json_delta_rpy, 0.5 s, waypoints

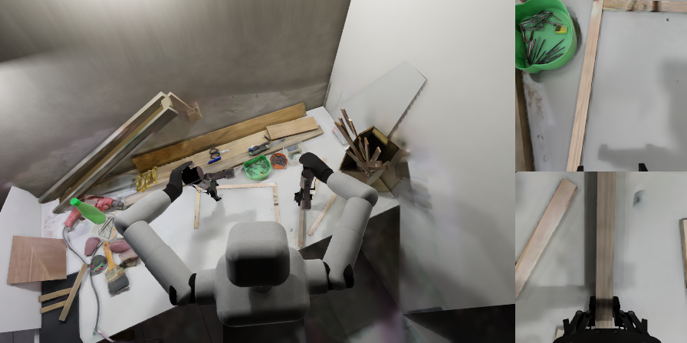R 417 -251 34, -27 6 -96, 20 98 0, 20. L 500 177 88, 13 -30 -95, -99 -13 -9, 69. Camera -118 2 1311, 51 -3 -86, -9 -100 -2

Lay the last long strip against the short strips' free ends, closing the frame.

{"right": {"position": {"x": -0.9, "y": -3.1, "z": 15.9}, "rotation": {"roll": -0.3, "pitch": -0.3, "yaw": -0.1}, "grip": 0.11}, "left": {"position": {"x": -13.7, "y": 28.4, "z": 5.7}, "rotation": {"roll": -0.8, "pitch": 0.3, "yaw": 1.8}, "grip": 1.00}}
